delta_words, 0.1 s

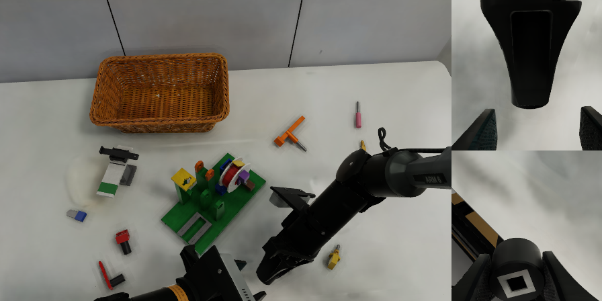R 76 623 141, -57 70 -44, 65 71 28, 31. L 33 592 116, 72 60 35, 52 -13 -84, 51. Camera 684, 0 85 52, 100 0 0

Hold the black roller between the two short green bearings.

R left 4 up 5 near 6 tipnear 2 ccw 1 tipleft 1 close 31 L right 0 tipaway 0 open 1
